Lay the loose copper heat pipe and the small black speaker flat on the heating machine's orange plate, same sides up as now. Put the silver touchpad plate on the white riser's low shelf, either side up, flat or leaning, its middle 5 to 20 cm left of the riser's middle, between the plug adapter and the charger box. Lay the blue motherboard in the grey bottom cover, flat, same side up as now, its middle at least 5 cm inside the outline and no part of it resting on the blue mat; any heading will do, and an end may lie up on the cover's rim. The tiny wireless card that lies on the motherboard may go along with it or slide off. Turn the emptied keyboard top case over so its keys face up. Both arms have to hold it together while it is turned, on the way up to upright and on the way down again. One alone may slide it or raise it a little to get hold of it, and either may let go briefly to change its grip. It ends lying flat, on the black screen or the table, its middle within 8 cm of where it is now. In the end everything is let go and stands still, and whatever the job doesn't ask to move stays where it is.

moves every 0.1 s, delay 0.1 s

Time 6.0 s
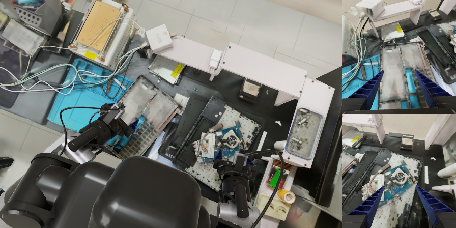C583 R559759248513570570599499483091e540693137 L459759288552566554571501430088e379696204

R504501500499500500500 L516499498499502500494
R503502499498500501500 L515500498500502501500
R504502500 L516499497
R504502500 L515500497499502500500
R504503499498500500500 L515500497
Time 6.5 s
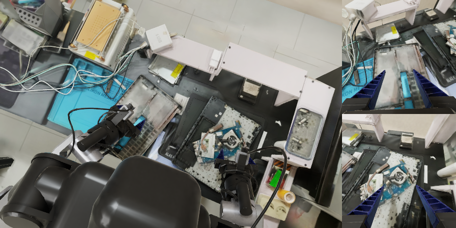C583 R561760248512572568599499484091e543694138 L466759286553567552569501428080e383701205

R504502499 L513500498
R504501500499500500494 L513500497500502501489
R503502499499500500494 L514500497499502501489
R503502499 L515500498499502500494
R504502499498500500500 L515500498
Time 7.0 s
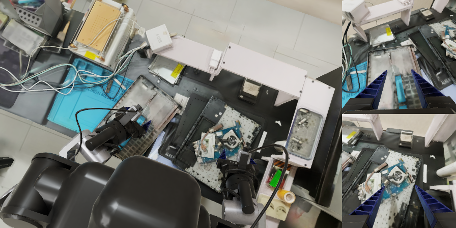C583 R562761248512574567599499484086e545694139 L474759285555568549567500426070e388706207

R504502500 L515501498500502501500
R504501500499500500500 L516501497
R503502499498500501500 L515500497500502501500
R503502499 L512500497
R503501500 L513500498499501500490
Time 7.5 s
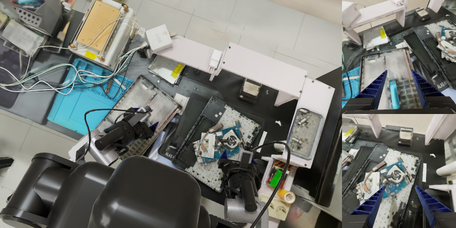C583 R563761247511576565599499484086e547694140 L481759284555569548565501424070e393710209

R503502499 L514501497499502501490
R504502500499500500500 L515500497500502501494
R504502500 L515500497
R503501500498500500500 L515501497499502500500e506506511
R503502499 L515501497e504506515
